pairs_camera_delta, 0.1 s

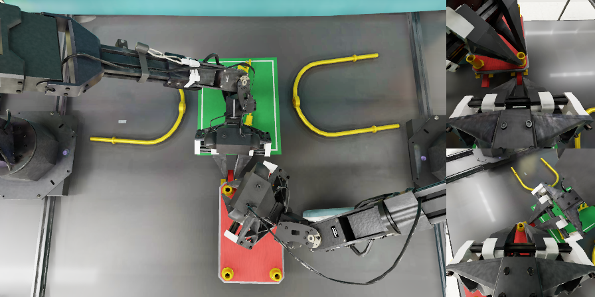R 12 84 590, -64 -23 73, 50 -85 17, 16. L 17 59 643, -3 90 44, -100 -4 2, 11. Camera 680, -4 -23 -97

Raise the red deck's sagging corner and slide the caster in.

R: position x=+2 y=+1 z=+6 rotation rx=+0.6 ry=+0.5 rz=-0.3 grip=-16 | L: position x=+0 y=+1 z=+6 rotation rx=+0.0 ry=-0.5 rz=-0.5 grip=-11
